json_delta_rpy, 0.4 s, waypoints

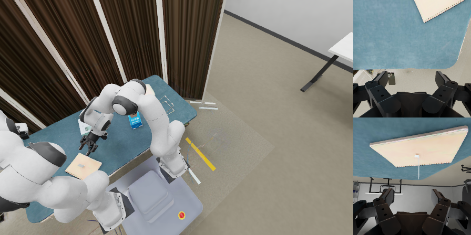R 373 221 127, -24 85 -47, -96 -27 0, 68. L 456 469 316, -3 27 -96, -100 -1 3, 85. Camera -372 -14 1189, 45 -36 -82, -61 -79 1

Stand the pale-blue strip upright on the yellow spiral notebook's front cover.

{"right": {"position": {"x": -0.6, "y": -1.8, "z": 2.6}, "rotation": {"roll": -0.3, "pitch": 0.3, "yaw": 0.0}}, "left": {"position": {"x": -0.2, "y": 0.0, "z": -1.0}, "rotation": {"roll": 0.0, "pitch": -0.1, "yaw": 0.0}}}
